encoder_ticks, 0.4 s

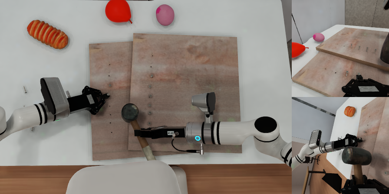R joints 15 89 36 73 -41 43 -47, 216 -22 104, 5 89 -45, 22 -45 -86, 24. L joints -15 -105 118 44 54 50 -62, 338 85 35, 34 -78 -52, -92 -40 1, 1. Camera 144 -11 881, 22 -3 -98, -2 -100 3
2222,3066,2461,2883,1584,2538,1508,24,1877,854,3392,2549,2662,2616,1337,1

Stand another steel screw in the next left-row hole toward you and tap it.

2222,3066,2461,2883,1584,2538,1508,0,1868,844,3385,2519,2656,2626,1356,0
